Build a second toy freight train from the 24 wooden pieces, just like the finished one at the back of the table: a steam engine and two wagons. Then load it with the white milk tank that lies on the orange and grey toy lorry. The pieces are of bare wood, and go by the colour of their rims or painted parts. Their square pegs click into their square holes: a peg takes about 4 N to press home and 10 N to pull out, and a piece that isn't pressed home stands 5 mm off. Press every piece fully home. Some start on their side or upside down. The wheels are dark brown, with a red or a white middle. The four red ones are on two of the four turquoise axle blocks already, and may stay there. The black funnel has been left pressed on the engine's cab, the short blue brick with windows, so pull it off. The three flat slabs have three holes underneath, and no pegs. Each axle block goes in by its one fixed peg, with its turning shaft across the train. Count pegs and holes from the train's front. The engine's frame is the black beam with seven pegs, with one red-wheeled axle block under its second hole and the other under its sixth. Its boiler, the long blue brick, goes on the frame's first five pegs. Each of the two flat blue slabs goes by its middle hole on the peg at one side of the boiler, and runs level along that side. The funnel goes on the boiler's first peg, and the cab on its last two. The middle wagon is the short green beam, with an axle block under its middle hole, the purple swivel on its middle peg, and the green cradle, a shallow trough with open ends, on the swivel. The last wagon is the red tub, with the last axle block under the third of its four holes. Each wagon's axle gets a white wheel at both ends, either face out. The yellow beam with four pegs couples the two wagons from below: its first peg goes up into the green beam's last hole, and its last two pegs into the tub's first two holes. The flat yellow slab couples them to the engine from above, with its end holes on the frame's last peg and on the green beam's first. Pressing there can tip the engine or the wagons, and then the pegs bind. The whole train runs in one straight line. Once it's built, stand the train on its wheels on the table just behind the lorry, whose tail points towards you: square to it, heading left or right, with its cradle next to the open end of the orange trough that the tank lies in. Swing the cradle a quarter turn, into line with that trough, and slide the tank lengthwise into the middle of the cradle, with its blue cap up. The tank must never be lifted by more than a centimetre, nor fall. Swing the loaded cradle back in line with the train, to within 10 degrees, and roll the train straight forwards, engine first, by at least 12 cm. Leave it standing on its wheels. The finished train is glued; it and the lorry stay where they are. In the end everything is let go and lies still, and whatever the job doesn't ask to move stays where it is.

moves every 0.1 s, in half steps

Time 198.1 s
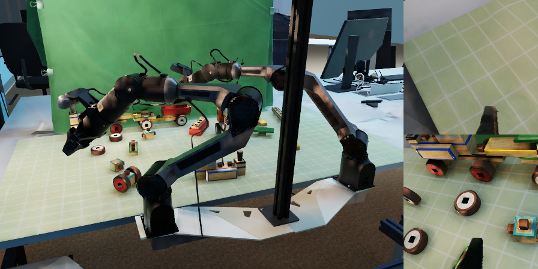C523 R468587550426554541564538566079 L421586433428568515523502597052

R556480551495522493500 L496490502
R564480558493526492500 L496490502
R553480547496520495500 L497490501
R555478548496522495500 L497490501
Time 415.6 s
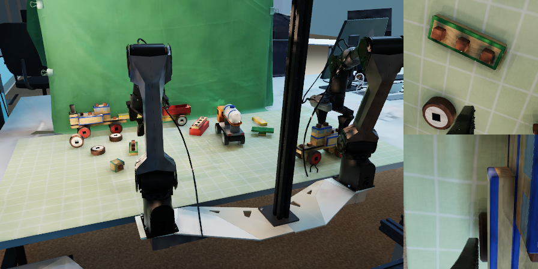C523 R614606514500600500458500591083 L445601509480595524549530418077

L453518533504452477500
L452520530504452477500
L449524528504452477500
L447524527506452478500
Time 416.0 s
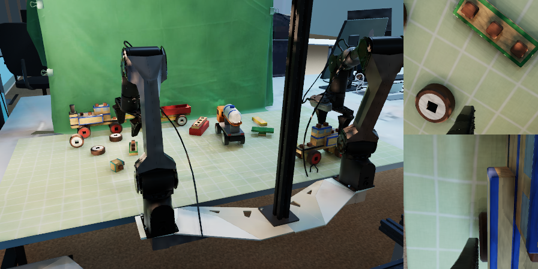C523 R614606514500600500458500591083 L437604514485597522571525434077

L444526525506454478500
L441526526506454478500
L440526523506454478500
L439528522506452478500
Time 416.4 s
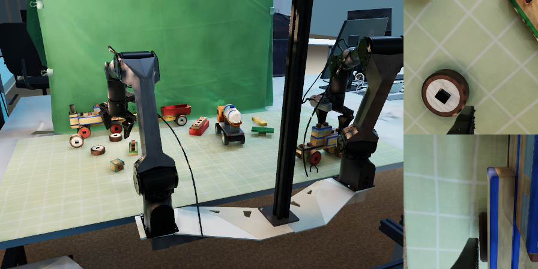C523 R614606514500600500458500591083 L426608518491597521588518455077

L436528518508452479500
L435528516508452479500
L457520510505468484500
L463518508506472485500
